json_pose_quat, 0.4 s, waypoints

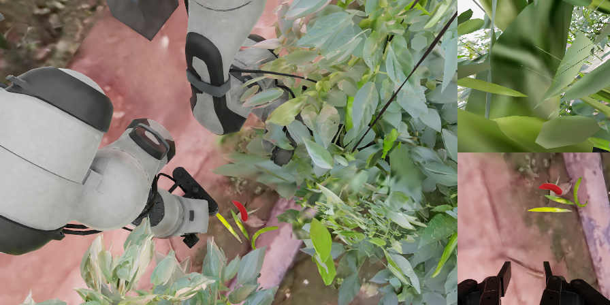R 395 -177 141, 6 8 -99, 98 -21 5, 43. L 664 99 453, 99 2 13, 11 -66 -75, 9. Camera 566 -231 1431, -13 19 -97, 82 57 0
{"right": {"position": [0.395, -0.177, 0.141], "rotation": [0.010, -0.777, -0.627, -0.049], "gripper": 0.043}, "left": {"position": [0.664, 0.099, 0.453], "rotation": [0.317, -0.605, 0.267, -0.680], "gripper": 0.009}}

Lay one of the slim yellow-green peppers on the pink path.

{"right": {"position": [0.422, -0.153, 0.113], "rotation": [0.045, -0.637, -0.769, -0.028], "gripper": 0.029}, "left": {"position": [0.666, 0.146, 0.488], "rotation": [0.180, -0.659, 0.144, -0.716], "gripper": 0.000}}
